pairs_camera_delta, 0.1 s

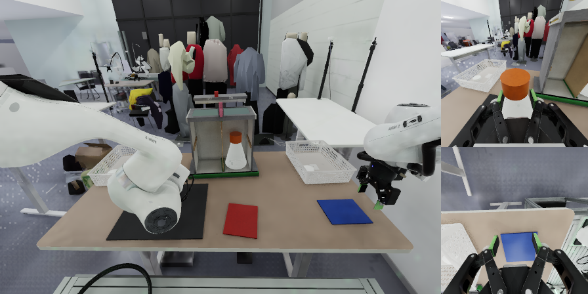R 535 189 667, 4 88 47, 1 47 -88, 75. L -212 83 722, -25 -24 94, 96 -16 22, 61. Camera 547, -4 -88 -47

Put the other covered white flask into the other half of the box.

R: position x=+0 y=+0 z=+0 grip=+1 | L: position x=+38 y=-19 z=+4 rotation rx=+0.2 ry=+3.1 rz=+1.6 grip=-40
